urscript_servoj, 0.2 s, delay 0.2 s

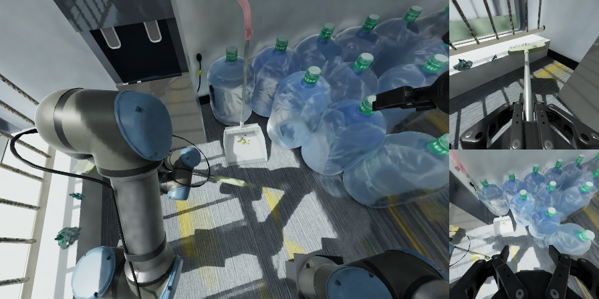R joints -72 -55 -110 -78 83 15, 381 -375 726, 49 1 -87, 2 -100 0, 88. L joints -93 -128 -139 6 141 -75, 407 379 261, 14 79 -60, 97 -22 -5, 23. Camera 75 -31 1065, 47 7 -88, 7 -100 -5
servoj([-1.2649, -0.9617, -1.9257, -1.3528, 1.4530, 0.2557]) # right
rq_move(0) # right
servoj([-1.6165, -2.2408, -2.4315, 0.1062, 2.4695, -1.3113]) # left
rq_move(189) # left

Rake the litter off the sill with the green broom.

servoj([-1.7504, -2.5717, -2.2479, 0.1110, 2.5428, -1.4544]) # left
rq_move(254) # left
